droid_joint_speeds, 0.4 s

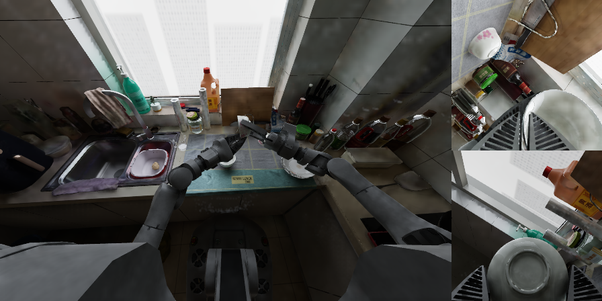R joints -58 -47 -10 -102 93 -28 37, 518 -58 262, 51 85 11, 50 -18 -85, 99. L joints 73 11 10 -121 -146 14 31, 496 -55 221, 69 -72 -8, 56 45 70, 8. Base. Head 0 50. Camera 50 25 650, 64 0 -77, 1 -100 0

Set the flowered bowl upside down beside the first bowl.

[0.00, 0.01, 0.00, 0.00, -0.01, 0.00, 0.00, 0.51, 0.01, 0.00, 0.00, -0.01, 0.00, 0.00, 0.00, 0.71, 0.000, 0.000, 0.000, 0.00, 0.00]
